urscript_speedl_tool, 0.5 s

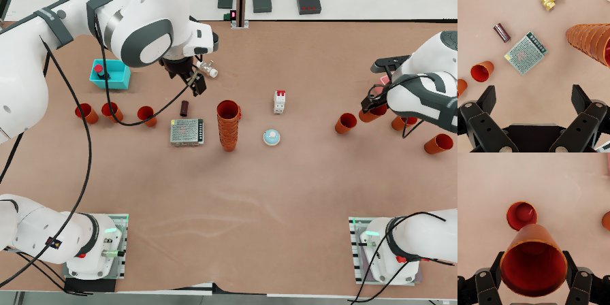R 491 849 446, -3 100 6, 99 2 14, 69. L -136 687 441, -3 100 3, 77 4 -64, 88. Camera 1061, -1 95 32, 100 1 0

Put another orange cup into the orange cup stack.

speedl(in_tool([0.029, -0.253, -0.126, 0.06, 0.11, -0.46]), a=5) # right
rq_move(171) # right
speedl(in_tool([-0.092, -0.224, 0.154, 0.01, -0.01, -0.49]), a=5) # left
rq_move(1) # left
